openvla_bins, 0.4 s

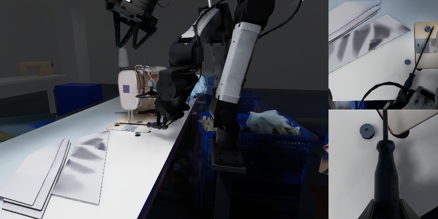R -6 48 639, -38 74 56, 69 -18 70, 23. L -96 -180 532, -44 83 33, 26 -24 94, 98. Camera 265, 0 -97 -25

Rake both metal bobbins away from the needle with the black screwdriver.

132 127 137 128 96 122 0 128 128 128 128 128 128 255
